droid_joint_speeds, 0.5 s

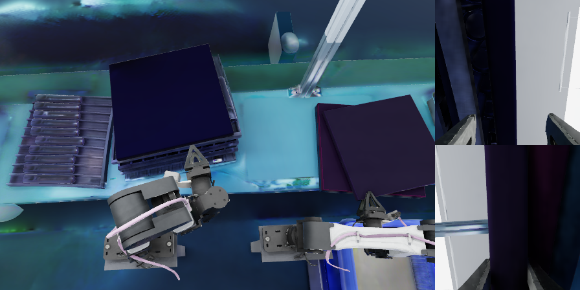R joints -97 159 58 19 -85 8, 134 -540 54, 99 -13 -9, -9 0 -100, 21. L joints -67 105 15 70 -78 -110, 248 61 269, 98 19 -7, 7 2 100, 48. Camera -31 5 1065, 35 -2 -93, -5 -100 0

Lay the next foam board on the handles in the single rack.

[0.00, 0.00, 0.00, 0.05, -0.01, 0.03, 1.00, 0.00, 0.00, 0.00, 0.00, 0.00, 0.00, 0.47]
